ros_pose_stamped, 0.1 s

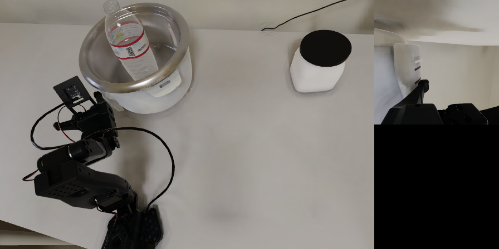R 221 156 86, 81 55 -20, -56 82 -3, 98. Camera -8 -183 473, 43 24 -87, 19 -97 -17
pose: {position: {x: 0.2207, y: 0.1560, z: 0.0858}, orientation: {x: -0.239, y: 0.736, z: 0.175, w: 0.609}}
gripper: {position: 0.0977}

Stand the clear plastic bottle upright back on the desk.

pose: {position: {x: 0.2039, y: 0.1623, z: 0.0812}, orientation: {x: -0.245, y: 0.733, z: 0.181, w: 0.608}}
gripper: {position: 0.0988}
